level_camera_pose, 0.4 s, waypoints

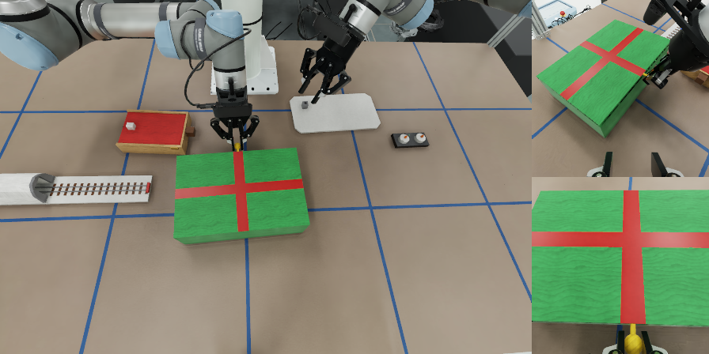R -55 591 371, 5 91 -42, -99 0 -12, 21. L 139 475 464, -42 82 -38, -68 0 74, 44. Camera 707, 4 91 42, 100 -5 0
R486648343505591458401500488021 L535619366458582462432500574044

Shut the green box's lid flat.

R486648343505591458401500488044 L535619366458582462433500574044
